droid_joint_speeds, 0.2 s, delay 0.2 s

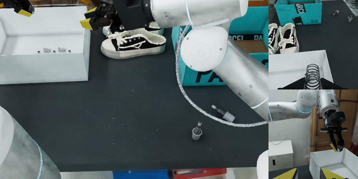R joints -42 61 -19 113 -96 42 60, 678 159 369, 22 92 -34, 97 -23 0, 26. L joints 77 68 -9 63 66 -12 5, 860 375 273, -3 -66 -75, -100 5 -1, 18. Camera 57 43 813, 66 -1 -75, -1 -100 1

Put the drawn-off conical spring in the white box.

[0.00, 0.00, 0.00, 0.00, 0.00, 0.00, 0.00, 0.71, 0.30, -0.39, 0.22, -0.44, 0.55, 0.35, 0.02, 1.00]
